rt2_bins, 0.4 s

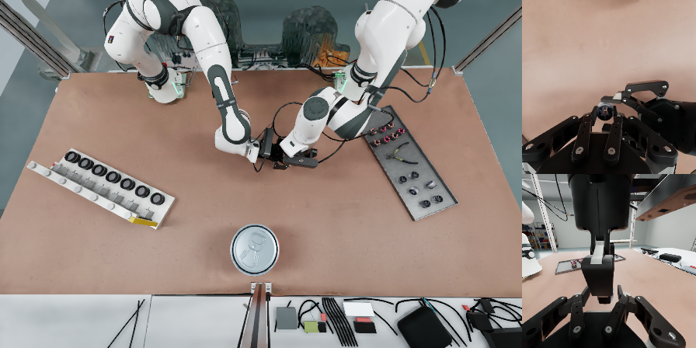R 457 164 133, 15 96 -23, 99 -16 0, 61. L 460 166 133, -1 0 -100, -16 -99 1, 36. Camera 818 25 943, -33 -2 -94, 0 100 -2

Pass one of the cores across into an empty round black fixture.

0 128 128 128 128 128 128 80 128 128 129 128 128 128 254
